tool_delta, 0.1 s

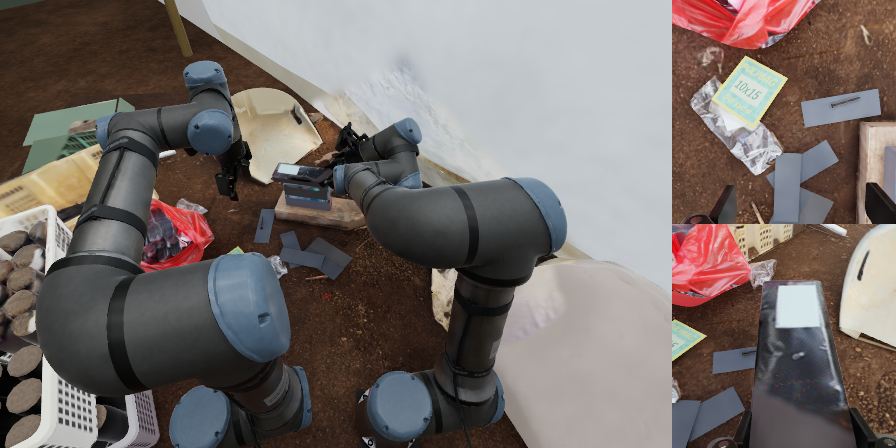R -38 712 747, -74 66 15, 21 0 98, 66. L -255 626 612, 0 100 0, 20 0 98, 87. Camera 919, 0 79 62, 100 0 0

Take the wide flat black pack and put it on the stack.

R486513504500500500460 L501500501500500500499
